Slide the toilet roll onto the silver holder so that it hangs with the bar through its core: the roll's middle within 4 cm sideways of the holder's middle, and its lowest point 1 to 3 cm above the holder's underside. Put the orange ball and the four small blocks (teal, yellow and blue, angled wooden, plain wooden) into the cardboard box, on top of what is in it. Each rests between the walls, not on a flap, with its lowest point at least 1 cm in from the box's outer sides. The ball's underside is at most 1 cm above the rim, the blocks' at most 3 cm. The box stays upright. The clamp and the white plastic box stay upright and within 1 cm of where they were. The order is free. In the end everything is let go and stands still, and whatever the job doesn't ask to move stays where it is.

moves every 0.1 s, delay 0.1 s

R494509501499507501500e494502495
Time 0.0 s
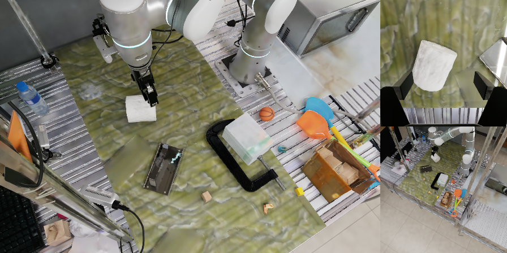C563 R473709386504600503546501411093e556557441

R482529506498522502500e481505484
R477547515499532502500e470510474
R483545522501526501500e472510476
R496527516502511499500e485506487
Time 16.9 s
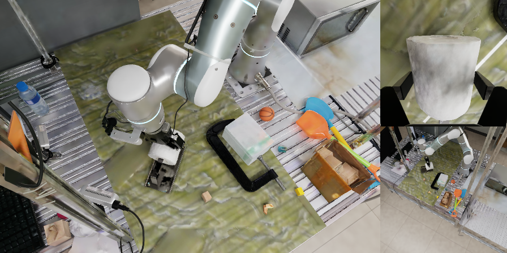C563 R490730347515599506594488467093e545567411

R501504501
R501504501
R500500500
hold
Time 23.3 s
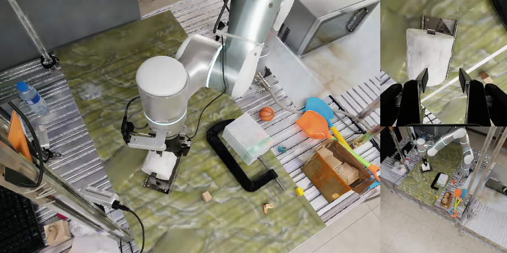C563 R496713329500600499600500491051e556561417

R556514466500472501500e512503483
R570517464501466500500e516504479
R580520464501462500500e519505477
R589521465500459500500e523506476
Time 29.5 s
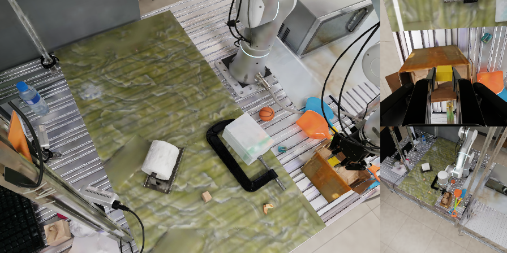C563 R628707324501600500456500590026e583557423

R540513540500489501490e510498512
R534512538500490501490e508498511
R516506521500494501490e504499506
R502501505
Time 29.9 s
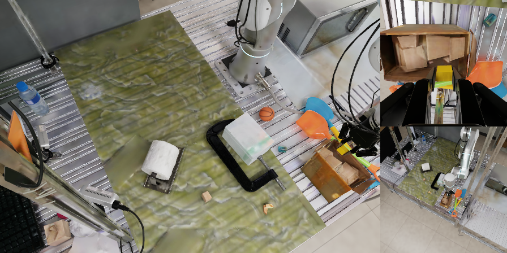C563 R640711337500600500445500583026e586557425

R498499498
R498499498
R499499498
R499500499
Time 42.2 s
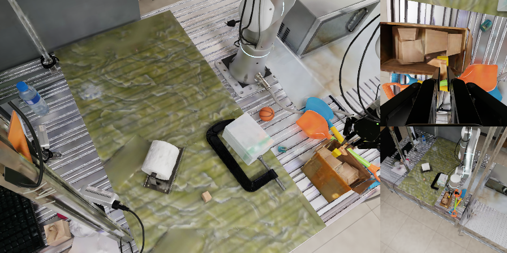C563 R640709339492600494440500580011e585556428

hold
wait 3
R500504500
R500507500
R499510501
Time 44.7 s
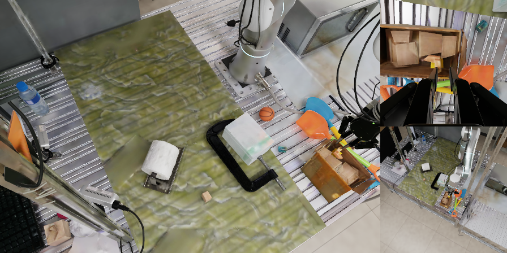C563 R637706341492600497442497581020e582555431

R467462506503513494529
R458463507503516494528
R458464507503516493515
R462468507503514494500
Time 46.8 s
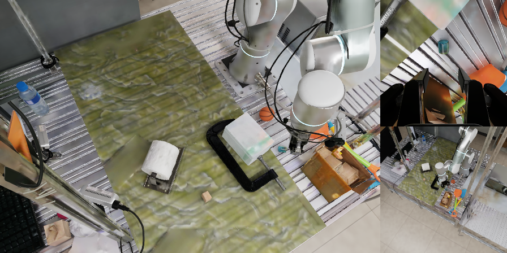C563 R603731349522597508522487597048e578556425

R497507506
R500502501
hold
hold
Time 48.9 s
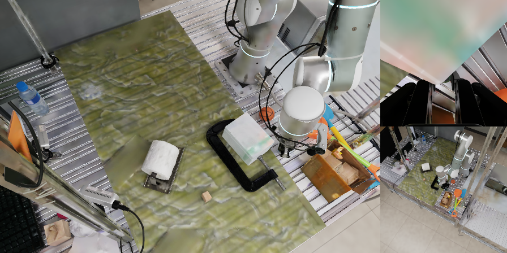C563 R603746351522597509523486596024e585562408

R500500500500500500477
R500500500500500500477
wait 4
R500494500
R500489500
R500473499
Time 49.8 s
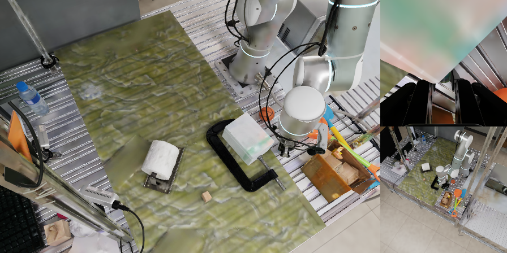C563 R603745351521597510523486596023e584561411

R499460498
R503448492498499499490
R506442490497498499490
R516442483495491498490
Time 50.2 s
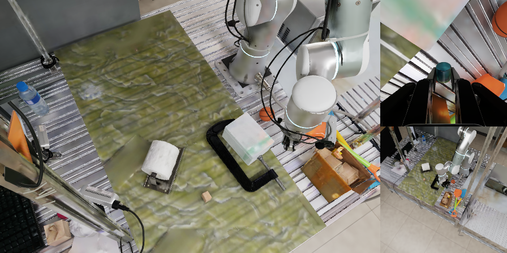C563 R603729353520597512521484596023e578557425

R524444478494485498490
R527451477495485499490
R527455478495486499490
R520467484496490499490
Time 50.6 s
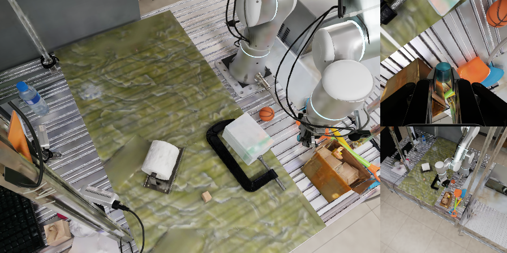C563 R611711347518598511501488599023e574555436

R514477488497494498490
R507489495499497499490
R503495497
R501498499
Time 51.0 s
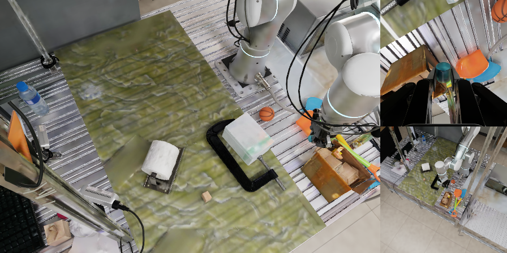C563 R615706344519598510495491599023e573554437

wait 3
R504500497499496500490e502500498
R513504490496485502490e507501488
R525509482493473504490e515503477
R536514481493466505490e522504471
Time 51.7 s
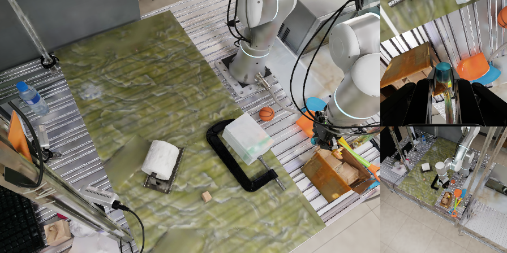C563 R618706339515599507475497597024e576555434

R539515485495468505490e523505472
R530512492497479503490e517504480
R515507497499491501490e508502491
R504503500
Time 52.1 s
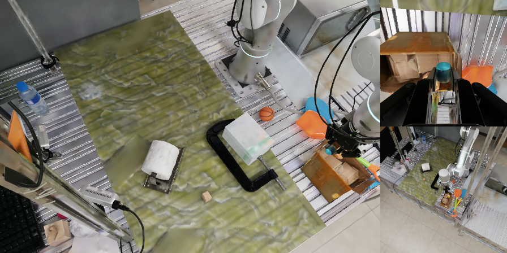C563 R630710335508600505445500584023e582556427

hold
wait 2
R499504500
R499507500
R499509501
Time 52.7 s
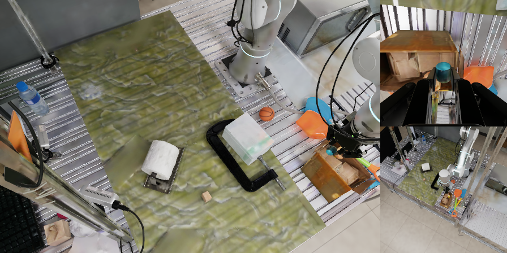C563 R630711335508600505445500584023e582556426

R499511502
R499510502
R499510502
R499506502500500500514
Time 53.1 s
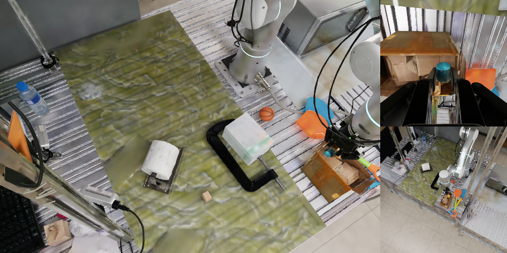C563 R630714335508600505445500584023e583557424

R499504502500500500509
R500502501500500500509
R500501501
hold
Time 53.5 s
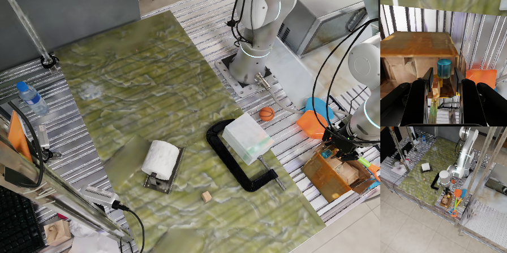C563 R630715335508600505445500584032e584557424

hold
hold
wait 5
R500494500
R500488500
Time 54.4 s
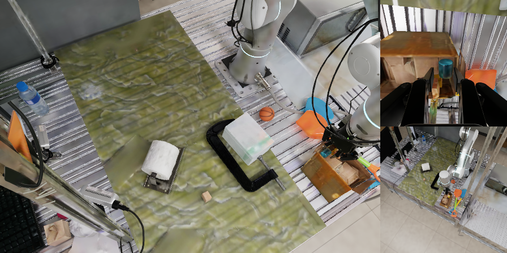C563 R629715336508600505445500584032e583557425

R493474496500503499500
R486464492499506499500
R475463485498510499515
R467467483498512499515
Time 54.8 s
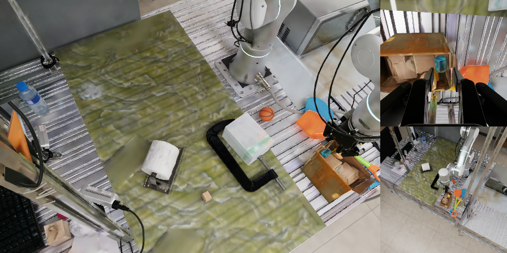C563 R625705335508599506451499587032e579555429

R471477486499510499514
R480484489499507499500
R490492494499504499500
R495496497
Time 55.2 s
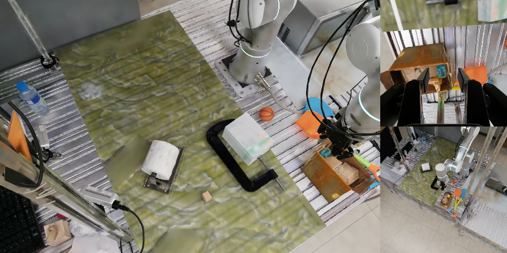C563 R617699332510599504459500591047e576555434

R497498499
R497499499
R497499499
R498499499
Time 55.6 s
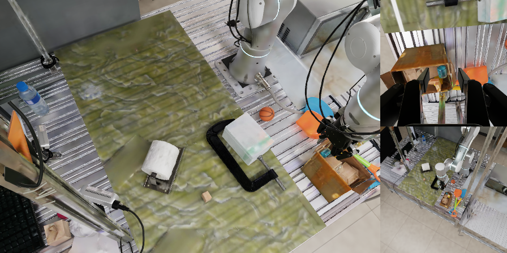C563 R617698332510599504460501591047e575555434

hold
hold
R495502495500503500500e502501496
R482509483500512500500e504502487
R461520467500524499500e506504475
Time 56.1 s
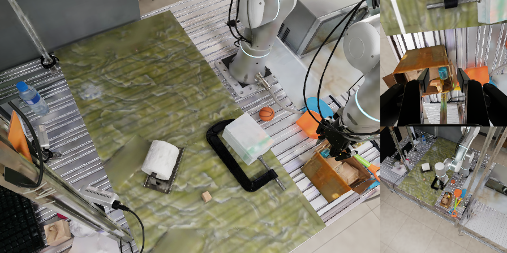C563 R614699328511599502467502594047e576555431

R437531457501534498500e505507462
R414541453501542498500e499511453
R395548455501548498500e490515447
R381553466502550497500e480519446
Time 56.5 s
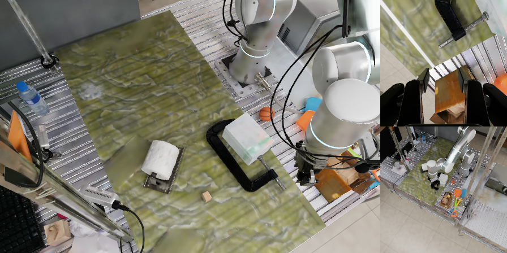C563 R585711308514599493524504597047e574559418

R376555479501549497500e471522448
R378553492501546497500e465523455
R393548506502540497500e464523464
R415539511501531498500e468519474
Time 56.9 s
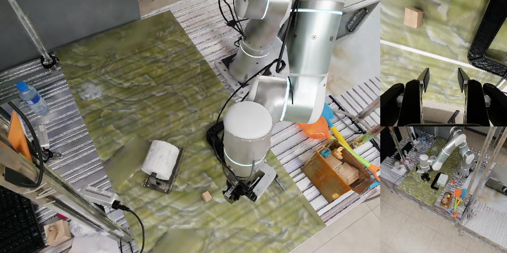C563 R539729302511598484579501561047e565566402

R448526509501518499500e478513485
R480514506501506499500e489507492
R498505500
R503501498
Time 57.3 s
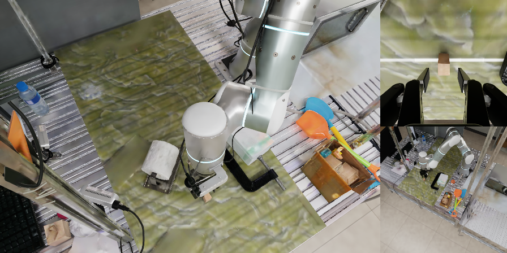C563 R525735304509598483588500548047e558570397

R503501499
R502501499
hold
hold
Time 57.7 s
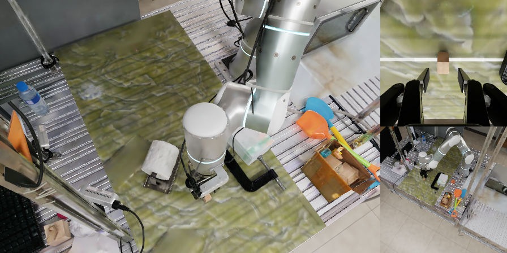C563 R526735304509598483587500549047e558570396

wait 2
R501508500e499504494
R501524500e497511483
R501530502e497514479
R502521505e498510486
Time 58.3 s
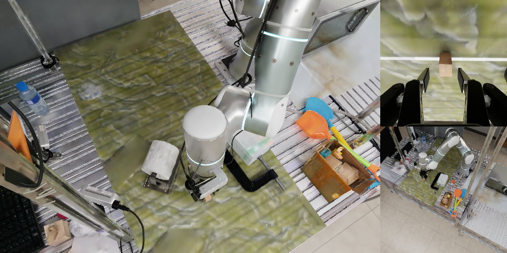C563 R526742304509598483587500549047e558572394

R501507502
hold
hold
hold
R500500499500500500460
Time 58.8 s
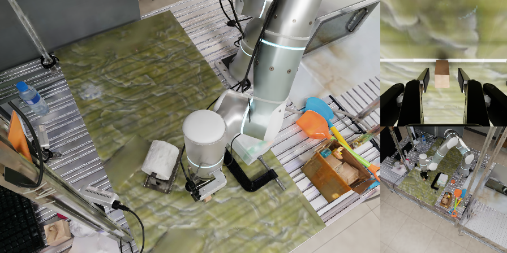C563 R526744304509598483587500549047e557574391

R500500500500500500460
R500500500500500500460
R500500501500500500471
R500500501500500500478
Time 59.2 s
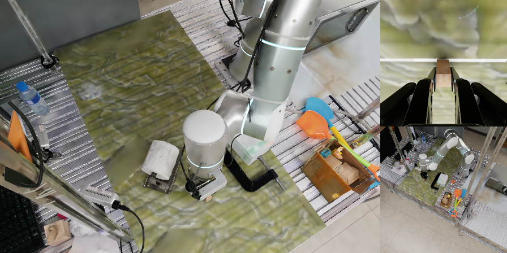C563 R526743304509598483587500549022e557574391

R500500501500501500478
R500500500500501500478
hold
hold
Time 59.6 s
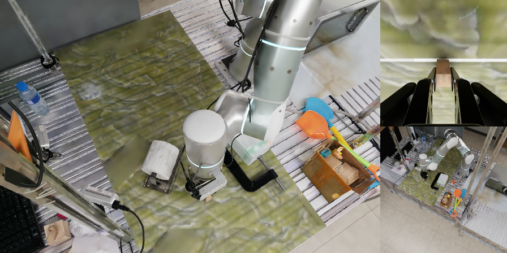C563 R526743304509598483588500548022e558573392

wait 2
R500495501
R500489501
R507476501500497500490
R513465500500494500490
R527460501499489500490
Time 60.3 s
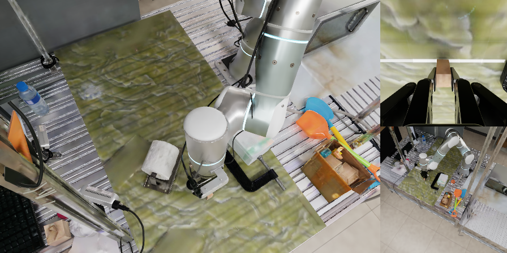C563 R528737306510598485586499551022e559570397

R539461503498484500490
R549464506499482500490
R550466507499483500490
R550466507499482500490
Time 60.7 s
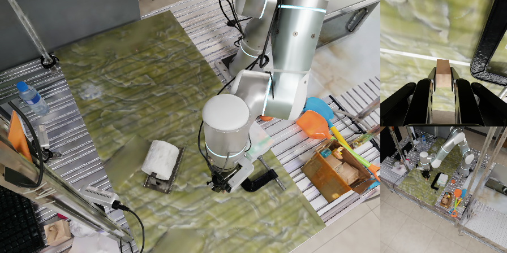C563 R544724309513598487573499569022e563563409

R549466508499482500490
R544467505499484500490
R540470504499486501490
R528478502499490501490
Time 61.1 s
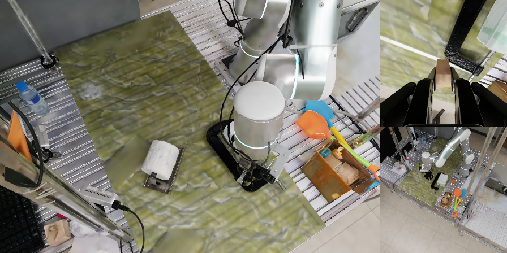C563 R560713312515598491556499583022e566559419

R520485501499493500490
R509493500500496500490
R504496499
R502498498
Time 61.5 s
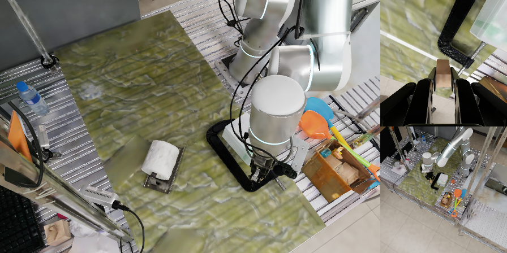C563 R565709313516598491551500586022e567558423

R502499499
R501499499
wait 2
R509499500500497500490e502500500
R530499499500487500490e506500498
R558499500500475500490e513500494
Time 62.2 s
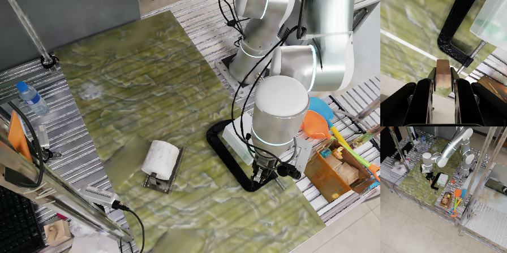C563 R569709313516598493543500590022e569558422

R583498503500465500490e519500492
R600498509500459500490e524501492
R606497517500456499490e527501493
R603498525500457499490e527501495
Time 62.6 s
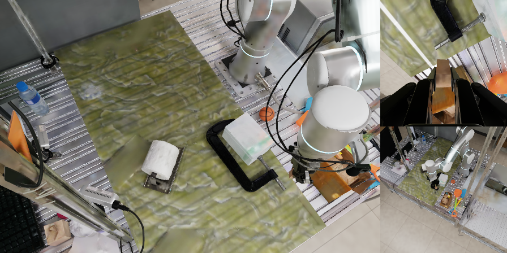C563 R605709318518598503487500599022e576558420

R590497528500462500490e525501498
R571498527500470499490e521501499
R544499518500482499490e514501500
R517500507500493500490e506500500
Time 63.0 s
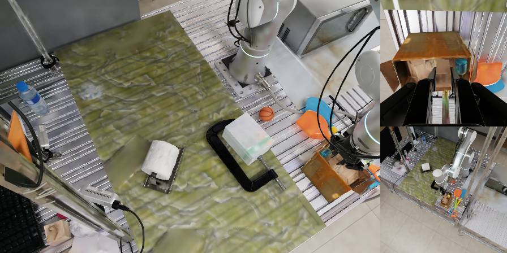C563 R634708328516598510446500584022e584558419

R503500500
R498501499
R498501499
R498501499
hold
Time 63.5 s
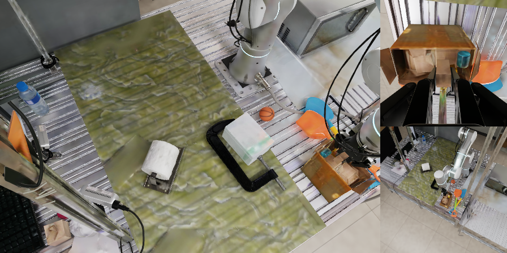C563 R634708328516598510445500584022e585558419

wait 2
R499503500
R499506500
R500508500
R500510501
R500510501
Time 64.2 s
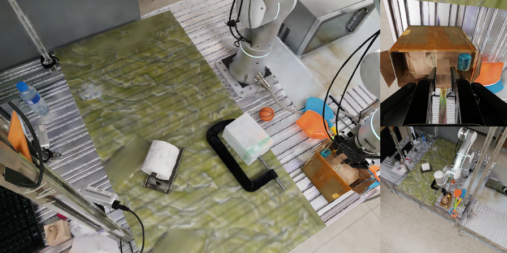C563 R634710327516598510445500584022e585559418

R500509502
R500505502500500500514
R500503501500500500509
R501501501500500500509
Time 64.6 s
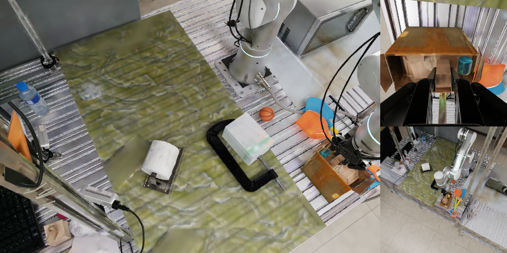C563 R634712328516598510445500584028e586559417

hold
hold
hold
hold
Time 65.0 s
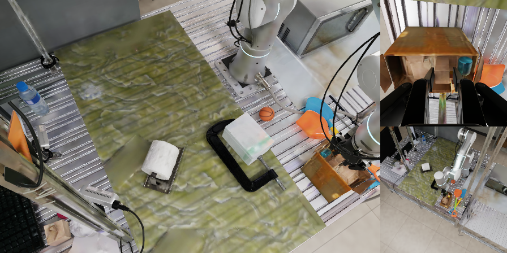C563 R634712328516598510445500584031e586559417

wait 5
R500494500
R500489500
R500474499
R500461498
R496457502499500498540
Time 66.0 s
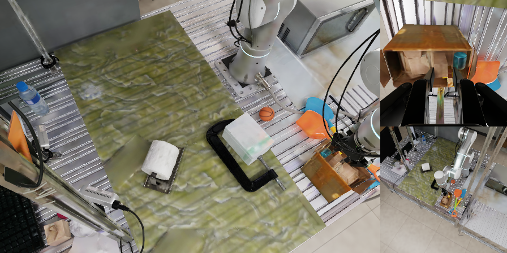C563 R634705330515598512445498583031e583558421

R490459509500500497540
R488472510500501498540
R490482505500501498540
R493493505500501499526
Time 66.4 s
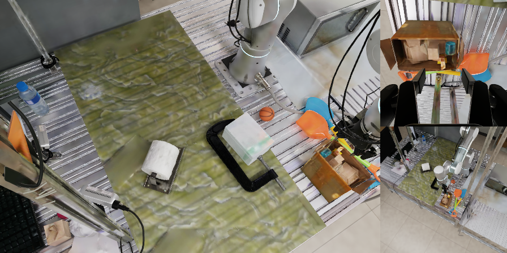C563 R631694334518598513444499583072e579556429

R495498500500501500513
R497499499
R497499499
R497500499
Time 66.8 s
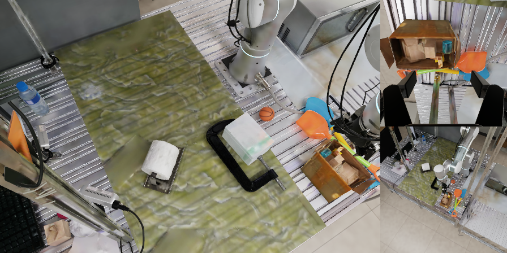C563 R631694334518598513445499584085e578555430

R497500499
R498500499
hold
R495505504e499500502
R484521517502500497500e496499505
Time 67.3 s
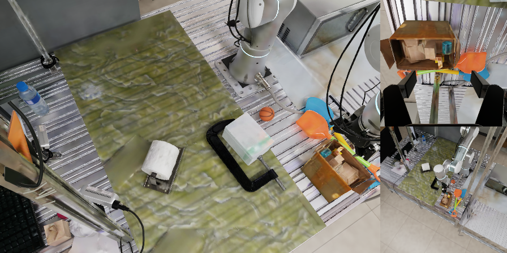C563 R630694334518598513445499584085e577555431

R468540537504500495500e492499510
R451555556505502495500e489498514
R441563574505504495500e487498519
R438565587506505495500e488498521
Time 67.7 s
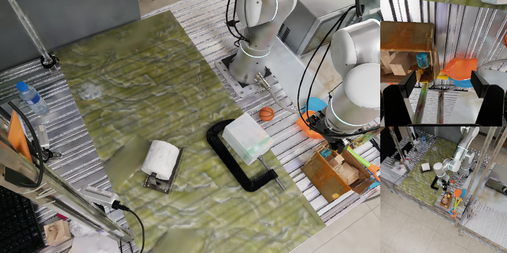C563 R615712350527595515445502583085e574555434

R439560594506506497500e490499520
R445551591505507498500e492499520
R457538578503505499500e494499517
R472523553503504500500e496499512
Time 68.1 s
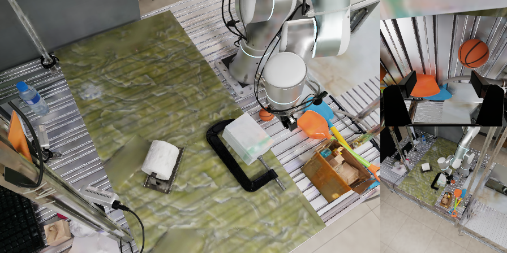C563 R595732382533593517450501587085e571554440

R488509526e498500506
R497502506
hold
hold
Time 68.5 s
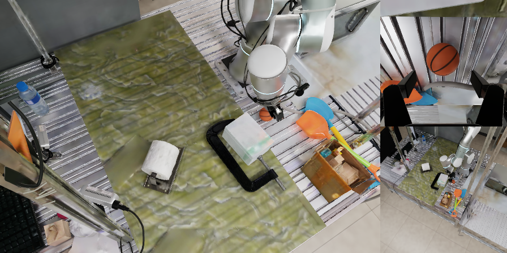C563 R592734388533593519452499588085e571555439

hold
R502509498e503501484
R502527499e511505452
R499534505e514508441
R498523509503500501500e509506462
R499509506
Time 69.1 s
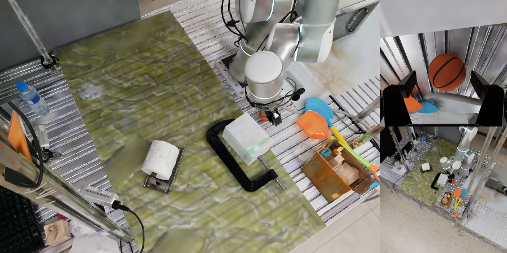C563 R592743388533593518452500588085e574556428

R501502502
hold
hold
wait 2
R500500500500500500460
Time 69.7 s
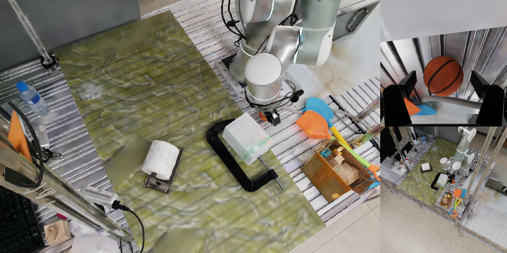C563 R592744388533593518452500588085e574556426

R500500500500500500460
R500500500500500500460
R500500500500500500460
R500500500500500500460
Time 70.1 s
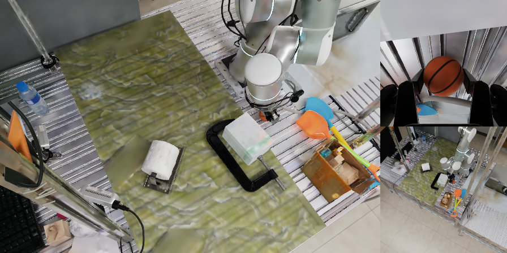C563 R592744388533593518452500588061e574556426

R500500500500500500460
R500500500500500500460
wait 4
R500493500
R500487499
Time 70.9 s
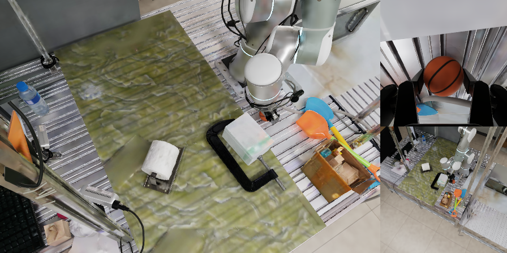C563 R592743388533593519452499588060e574556429

R506473490499501500490
R511463483499503500490
R521460467497504500490
R529462456497505499490
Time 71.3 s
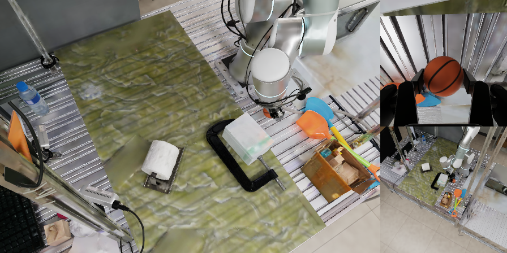C563 R596732384533593518457497590060e571554440

R534463454497504499490
R534464453497505500490
R534463455497505500490
R534463456498504499490
